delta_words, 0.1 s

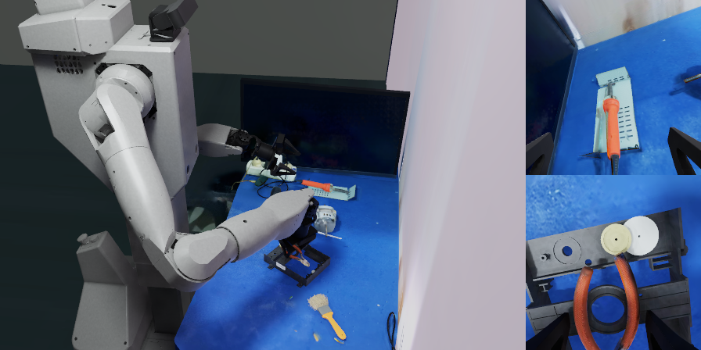R 97 1089 1176, -12 98 14, 79 1 61, 59. L 116 1000 1538, 93 36 -9, -22 32 -92, 89. Camera 1137, 0 56 83, 100 0 0

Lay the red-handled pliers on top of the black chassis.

R open 3 L right 0 tipaway 0
